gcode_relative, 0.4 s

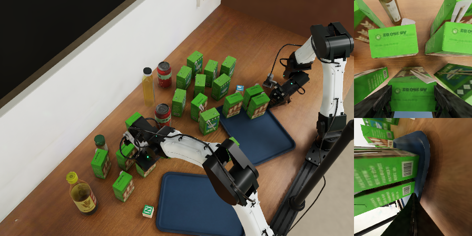R 251 -304 20, 34 81 -48, -17 -44 -88, 0. L 488 198 80, 40 -3 -92, -8 -100 0, 53. Camera 78 580 1101, 33 -47 -82, -82 -58 0

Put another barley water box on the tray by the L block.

T2 G91 G1 X-69.0 Y-27.6 Z59.7 A0.0 B-1.4 C-3.1 S30.7
